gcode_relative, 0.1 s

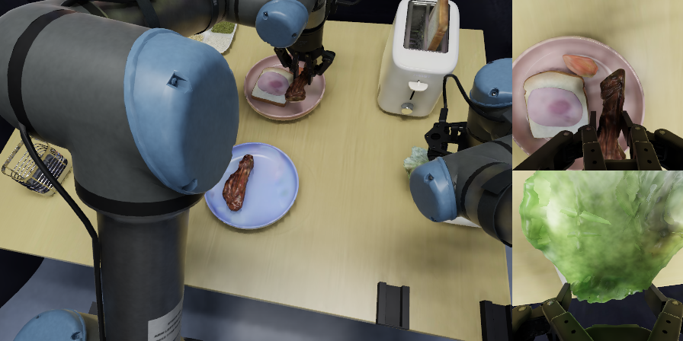R 429 -320 51, -4 -29 -95, 98 -17 1, 84. L 660 67 71, -1 0 -100, -18 -98 0, 31. Camera 64 0 750, 43 17 -89, 19 -98 -9

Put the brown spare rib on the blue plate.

T1 G91 G1 X0.0 Y0.0 Z0.0 A0.0 B0.0 C0.0 S76.2
T2 G91 G1 X0.4 Y-0.1 Z0.2 A0.0 B0.0 C0.0 S11.0
